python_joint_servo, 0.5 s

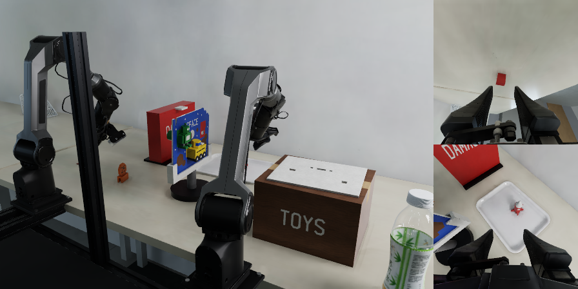R joints 14 124 -93 37 43 -63, 481 -82 117, 32 51 -80, 82 -57 -4, 64. L joints 6 105 -51 41 51 52, 275 436 69, -5 50 -86, -97 -24 -8, 44. Camera -507 -614 491, 79 52 -31, 55 -84 0
right.servo_j([0.250, 2.167, -1.622, 0.653, 0.757, -1.095])
right.gripper.move(0.064)
left.servo_j([0.113, 1.834, -0.883, 0.708, 0.884, 0.903])
left.gripper.move(0.044)

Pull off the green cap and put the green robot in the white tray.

right.servo_j([0.186, 1.940, -1.342, 0.684, 0.813, -1.171])
left.servo_j([0.182, 1.697, -0.913, 0.483, 0.909, 1.014])
left.gripper.move(0.045)
